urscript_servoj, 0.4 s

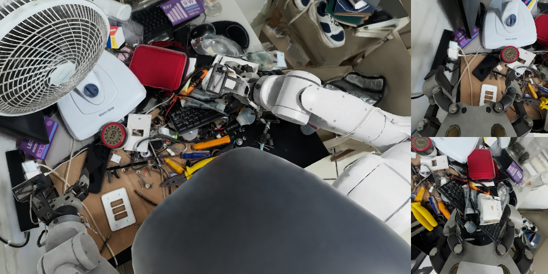R joints -96 -34 96 -139 -49 2 63, 399 -256 228, 72 21 -67, 50 -82 27, 94. L joints 88 -85 -94 -126 77 -6 -65, 459 242 195, 80 -13 -59, -14 -99 3, 121. Camera 166 -6 1009, 18 -15 -97, -63 -78 0
servoj([-1.6746, -0.5906, 1.6695, -2.4203, -0.8547, 0.0305, 1.0920]) # right
rq_move(57) # right
servoj([1.5432, -1.4852, -1.6333, -2.2028, 1.3515, -0.1061, -1.1291]) # left
rq_move(0) # left

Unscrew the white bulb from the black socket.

servoj([-2.0340, -0.5515, 1.8436, -2.4262, -1.0217, -0.2504, 0.8999]) # right
rq_move(104) # right
